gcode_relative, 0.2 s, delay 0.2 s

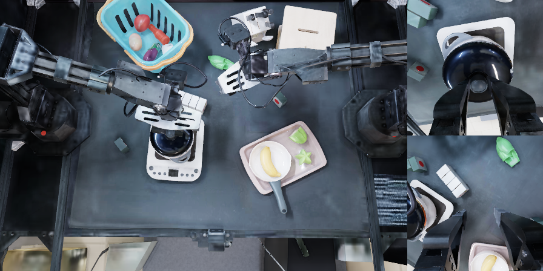R 63 -33 164, 24 34 -91, 51 -84 -18, 39. L -58 120 124, 0 1 -100, -16 -99 -1, 21. Camera -314 27 1000, 27 1 -96, 1 -100 -1

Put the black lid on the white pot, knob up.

T1 G91 G1 X0.0 Y0.0 Z0.0 A0.0 B0.0 C0.0 S37.9
T2 G91 G1 X-0.4 Y-0.1 Z-0.4 A-0.3 B0.0 C0.0 S40.4
